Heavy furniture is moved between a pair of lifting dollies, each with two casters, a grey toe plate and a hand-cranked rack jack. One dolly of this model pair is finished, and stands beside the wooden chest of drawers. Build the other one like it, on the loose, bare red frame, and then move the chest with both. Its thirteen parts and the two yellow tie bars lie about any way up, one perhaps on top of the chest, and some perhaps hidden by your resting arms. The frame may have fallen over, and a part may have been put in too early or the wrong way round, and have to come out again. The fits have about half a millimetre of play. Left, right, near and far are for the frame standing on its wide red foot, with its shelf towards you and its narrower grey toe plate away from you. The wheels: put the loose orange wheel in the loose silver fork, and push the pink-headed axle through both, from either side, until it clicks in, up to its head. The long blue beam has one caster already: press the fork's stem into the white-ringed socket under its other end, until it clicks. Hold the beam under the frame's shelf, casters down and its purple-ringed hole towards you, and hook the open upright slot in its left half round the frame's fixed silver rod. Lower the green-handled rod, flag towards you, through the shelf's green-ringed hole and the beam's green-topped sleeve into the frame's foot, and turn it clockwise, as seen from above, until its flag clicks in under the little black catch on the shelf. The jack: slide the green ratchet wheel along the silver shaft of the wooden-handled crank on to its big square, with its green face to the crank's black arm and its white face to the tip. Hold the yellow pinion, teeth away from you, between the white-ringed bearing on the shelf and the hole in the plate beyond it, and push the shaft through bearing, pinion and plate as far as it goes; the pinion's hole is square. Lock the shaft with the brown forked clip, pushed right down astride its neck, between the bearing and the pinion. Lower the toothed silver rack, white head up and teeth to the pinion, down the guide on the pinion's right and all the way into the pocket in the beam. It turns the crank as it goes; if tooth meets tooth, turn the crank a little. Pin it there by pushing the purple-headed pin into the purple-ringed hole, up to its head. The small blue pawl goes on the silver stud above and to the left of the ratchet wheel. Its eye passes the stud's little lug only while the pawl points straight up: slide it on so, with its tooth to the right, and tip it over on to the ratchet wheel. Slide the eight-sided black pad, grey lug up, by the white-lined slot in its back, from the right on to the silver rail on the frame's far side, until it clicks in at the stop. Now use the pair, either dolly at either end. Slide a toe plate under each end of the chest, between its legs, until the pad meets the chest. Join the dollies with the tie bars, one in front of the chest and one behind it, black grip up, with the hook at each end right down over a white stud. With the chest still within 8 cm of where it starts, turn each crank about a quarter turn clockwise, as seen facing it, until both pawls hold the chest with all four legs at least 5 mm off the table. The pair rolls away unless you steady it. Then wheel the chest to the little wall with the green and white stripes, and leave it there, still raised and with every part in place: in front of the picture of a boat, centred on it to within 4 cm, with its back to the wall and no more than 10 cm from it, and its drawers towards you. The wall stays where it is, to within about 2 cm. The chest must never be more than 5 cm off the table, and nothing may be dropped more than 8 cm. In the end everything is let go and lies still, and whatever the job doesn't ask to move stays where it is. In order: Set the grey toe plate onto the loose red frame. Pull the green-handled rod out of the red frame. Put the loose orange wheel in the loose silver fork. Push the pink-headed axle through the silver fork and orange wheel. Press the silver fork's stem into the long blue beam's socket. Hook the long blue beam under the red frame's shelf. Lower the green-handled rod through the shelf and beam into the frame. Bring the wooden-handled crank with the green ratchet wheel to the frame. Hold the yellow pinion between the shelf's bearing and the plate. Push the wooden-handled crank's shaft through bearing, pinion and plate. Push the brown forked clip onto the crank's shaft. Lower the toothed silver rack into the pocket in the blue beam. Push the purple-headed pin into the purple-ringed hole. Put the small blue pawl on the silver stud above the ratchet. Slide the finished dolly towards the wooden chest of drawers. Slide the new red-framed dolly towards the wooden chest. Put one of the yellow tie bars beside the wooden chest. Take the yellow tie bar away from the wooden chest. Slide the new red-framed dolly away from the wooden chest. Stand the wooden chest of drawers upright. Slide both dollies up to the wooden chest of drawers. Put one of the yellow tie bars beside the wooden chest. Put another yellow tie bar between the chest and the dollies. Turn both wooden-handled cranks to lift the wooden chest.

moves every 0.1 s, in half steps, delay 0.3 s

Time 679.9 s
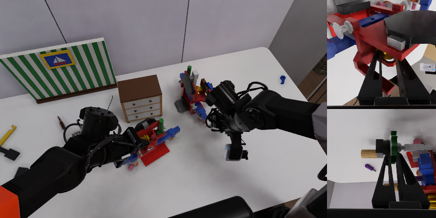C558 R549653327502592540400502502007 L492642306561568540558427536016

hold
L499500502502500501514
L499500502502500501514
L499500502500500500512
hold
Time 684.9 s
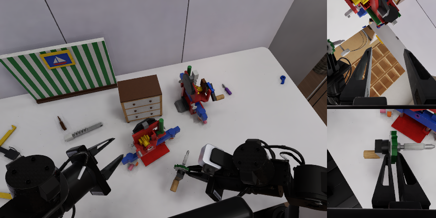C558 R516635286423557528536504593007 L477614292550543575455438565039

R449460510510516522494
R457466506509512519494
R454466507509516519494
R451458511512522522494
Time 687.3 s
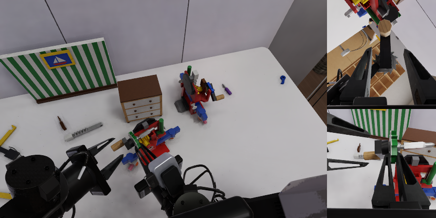C558 R488611292440507580580504560007 L477614292550543575455438565039

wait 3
L510506509505502491495
L518510518511506483495
L518522516509506484500
L509526511502502492500
L507520511
L507514511
L509514511
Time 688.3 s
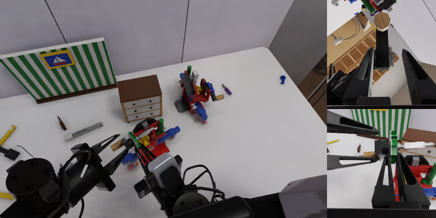C558 R488611292440507580580503560007 L481612295557530577450438561035

L511512512
L511512514498500499500
L509512513
L506508508
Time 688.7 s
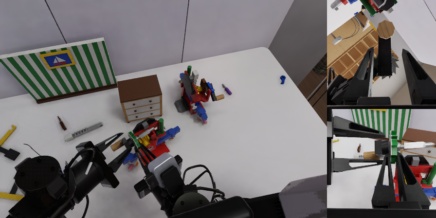C558 R488611292440507580580503560007 L482614297557530576450438561035

L503508503
L502504501500500500465
L499504502500500500465
L499506502500500500478
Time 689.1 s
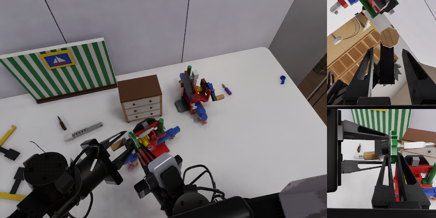C558 R488611292440507580580503560007 L484615298557530576450439561035

L499506502500500500484
L500504500500500500484
L500502500499500502484
hold
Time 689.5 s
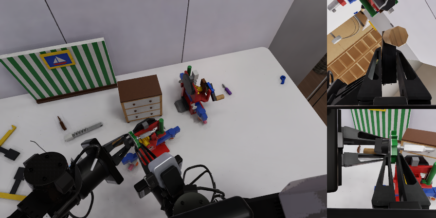C558 R488611292441507580580504559007 L484614298558529577450438561017

hold
L498504499
hold
hold
L500500500500500500514
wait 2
L500500500500500500492
L500500500500500500490
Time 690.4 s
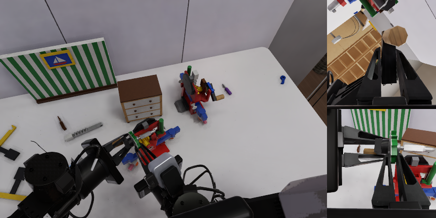C558 R488611292440507580580503560007 L484615298557529577450439561028

L500500500500500500493
hold
hold
hold
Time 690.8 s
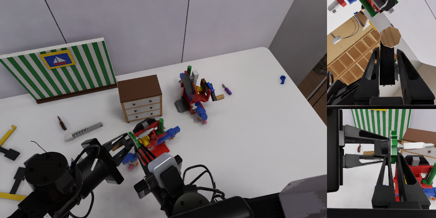C558 R488611292440507580580503560007 L484615298557529577450439561020

hold
L500500500497506503500
L498502499495512509500
L498498501495514511500
L499496502495514509500
L501496502499508504500
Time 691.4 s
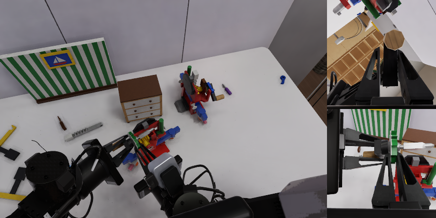C558 R488611292440507580580503560007 L484616298559533573455438564020

hold
hold
hold
hold
